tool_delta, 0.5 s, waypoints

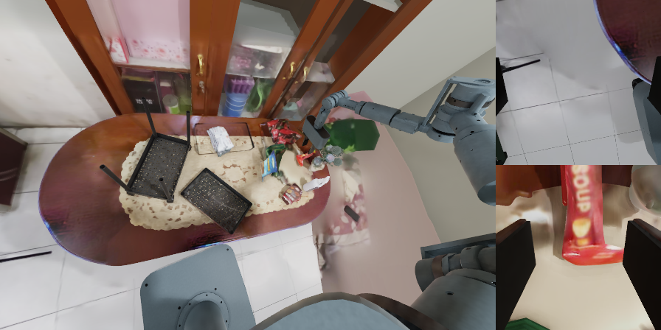R 561 680 491, 33 94 -8, 33 -20 -92, 53. L -603 448 38, 4 98 19, 100 -5 6, 87. Base. Head -27 68. Camera 785, 27 86 43, 96 -29 0

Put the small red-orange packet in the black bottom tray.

R499494572499501501497 L500500500 B500500500
